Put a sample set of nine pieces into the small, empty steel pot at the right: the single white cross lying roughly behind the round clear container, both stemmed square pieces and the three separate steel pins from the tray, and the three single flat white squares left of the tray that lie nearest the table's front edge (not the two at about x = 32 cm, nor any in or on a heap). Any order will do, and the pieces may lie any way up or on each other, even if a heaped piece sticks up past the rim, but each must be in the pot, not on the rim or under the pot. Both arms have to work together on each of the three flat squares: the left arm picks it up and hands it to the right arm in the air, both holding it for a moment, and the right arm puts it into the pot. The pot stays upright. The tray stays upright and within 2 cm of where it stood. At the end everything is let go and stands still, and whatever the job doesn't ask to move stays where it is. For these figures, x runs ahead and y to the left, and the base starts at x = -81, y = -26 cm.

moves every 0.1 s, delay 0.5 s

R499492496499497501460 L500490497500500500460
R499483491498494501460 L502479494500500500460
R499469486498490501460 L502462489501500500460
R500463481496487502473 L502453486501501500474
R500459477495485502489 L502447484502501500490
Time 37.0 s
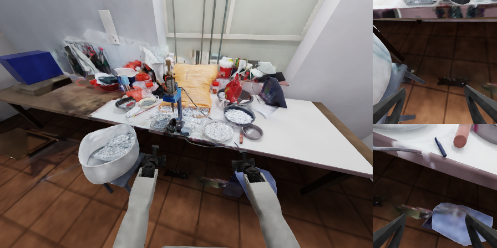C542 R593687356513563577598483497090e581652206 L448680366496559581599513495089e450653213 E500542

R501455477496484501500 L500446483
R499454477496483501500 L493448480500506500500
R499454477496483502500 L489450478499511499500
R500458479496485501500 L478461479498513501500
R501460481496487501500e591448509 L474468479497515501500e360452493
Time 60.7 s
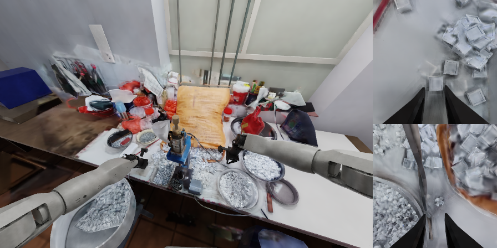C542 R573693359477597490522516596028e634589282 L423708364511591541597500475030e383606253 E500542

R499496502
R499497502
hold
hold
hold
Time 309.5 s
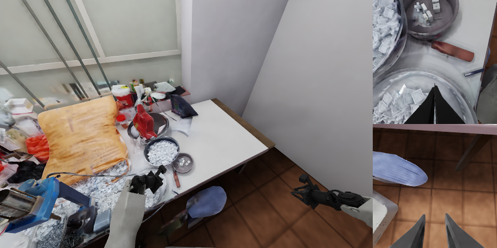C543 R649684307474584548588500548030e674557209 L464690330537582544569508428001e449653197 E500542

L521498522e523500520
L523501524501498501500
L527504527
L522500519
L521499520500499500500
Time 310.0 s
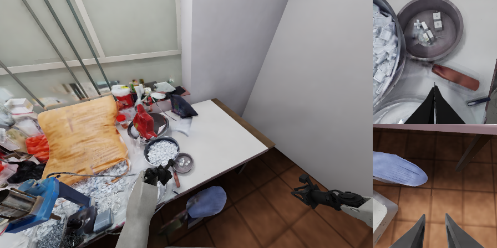C543 R649684307474584548588500548030e674557209 L476691340535583544569509428001e457655207 E500542

L521501524500498502500
L526504527
L524499520
L521499518500500501500
L516503517
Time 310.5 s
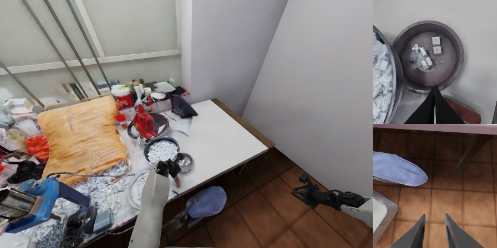C543 R649684307474584548588500548030e674557209 L486691349534582546570510430001e466655216 E500542

L515506516
L514502515500499501500
L513500512
L510501507
L506504504e498499504
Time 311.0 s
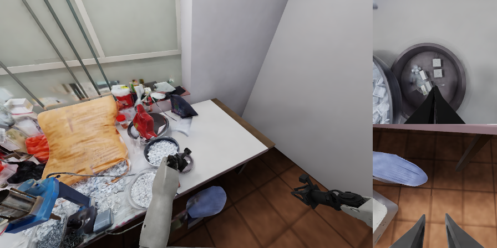C543 R649684307474584548588500548030e674557209 L496693359531584546571512431001e472653225 E500542

L503507503e495499503
L503508502
L499508503
L501507504
L502506504
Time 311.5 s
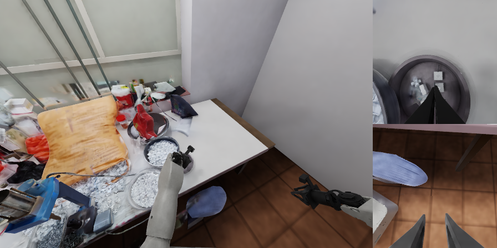C543 R649684307474584548588500548030e674557209 L501694364530583547572512432001e475652230 E500542

L500504503
L501500502
hold
hold
hold
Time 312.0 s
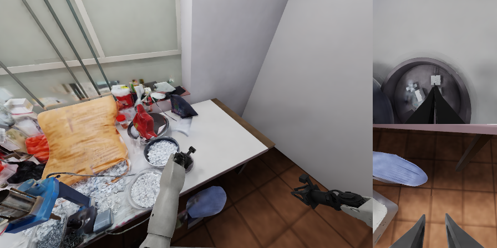C543 R649684307474584548588500548030e674557209 L502698365529584546572512431001e475652231 E500542

L501502502501499500500
L501505502
L502505501
L502505501
L501505503500499501500e494499503
L501503502e492500503
L500504500
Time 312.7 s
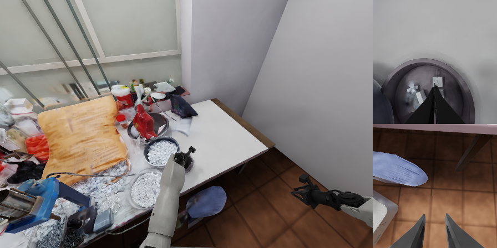C543 R649684307474584548588500548030e674557209 L502699366529584547572513432001e476652231 E500542

L496506500
L497507500
L497506500
L498504500
L498503500e492500501
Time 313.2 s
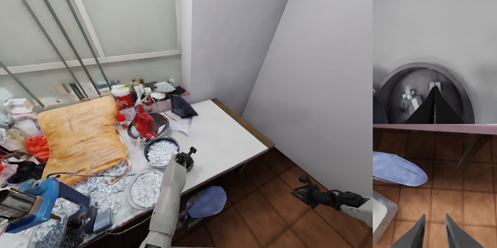C543 R649684307474584548588500548030e674557209 L504700366529583547572513432001e476652232 E500542

L499502500e492500501
L496501500
L496501500
L497500500
L498500500
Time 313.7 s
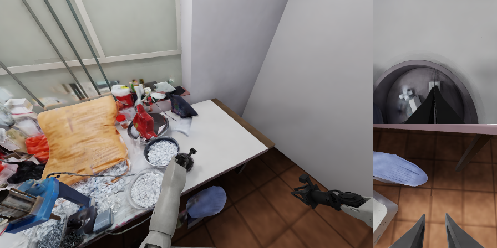C543 R649684307474584548588500548030e674557209 L504703366529583547573513433001e475652232 E500542

L498500500
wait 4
L500500500500500500529
L500499500500500500529
L500499500500500500519
hold
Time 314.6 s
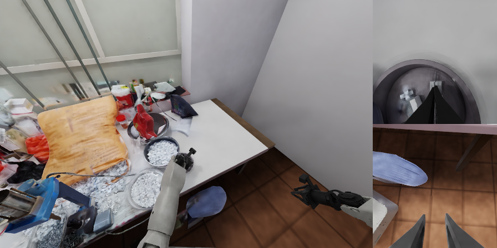C543 R649684307474584548588500548030e674557209 L503703366529584547573513433001e473652233 E500542

hold
hold
hold
hold
hold
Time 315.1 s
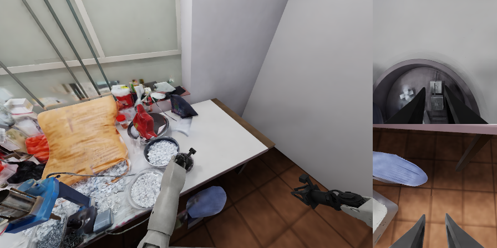C543 R649684307474584548588500548030e674557209 L503704366528584547573513433029e473652232 E500542

L500490498
L500481496
L497468491
L493462487
L487463482
L484469479
L486478481
L490484486e500501487
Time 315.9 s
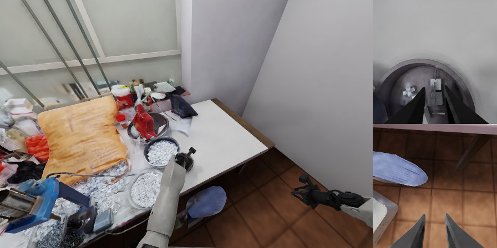C543 R649684307474584548588500548030e674557209 L503697365528584547573513433029e471652231 E500542

L496492492e507500492
L502497496
L505498499
L504498499
L504498499
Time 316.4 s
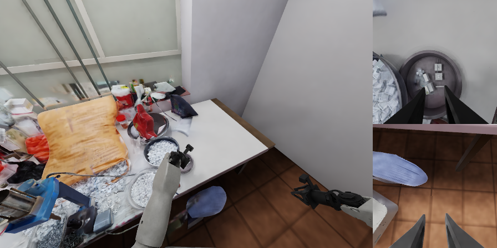C543 R649684307474584548588500548030e674557209 L496683357527584547572514433029e465654226 E500542

L503498500
L502499500
hold
hold
hold
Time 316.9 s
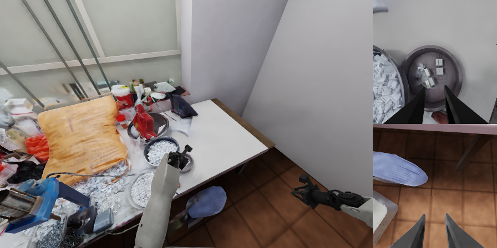C543 R649684307474584548588500548030e674557209 L495682357527584547573514433029e466654224 E500542

hold
hold
hold
hold
hold
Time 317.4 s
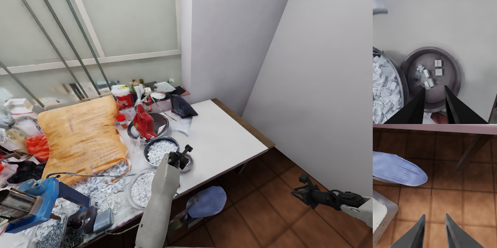C543 R649684307474584548588500548030e674557209 L496682357527584547573513433029e466654224 E500542

hold
hold
hold
hold
hold
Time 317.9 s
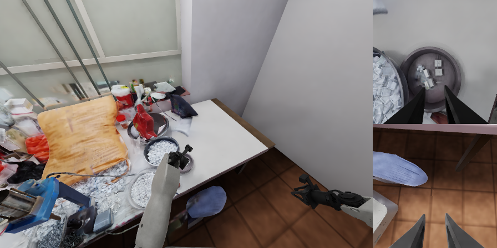C543 R649684307474584548588500548030e674557209 L496682357528584547573513433029e466654224 E500542

hold
hold
hold
hold
hold
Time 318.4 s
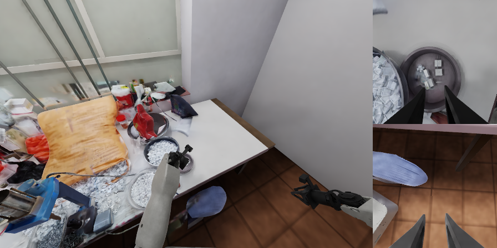C543 R649684307474584548588500548030e674557209 L496682357528584547573513433029e466654224 E500542

done
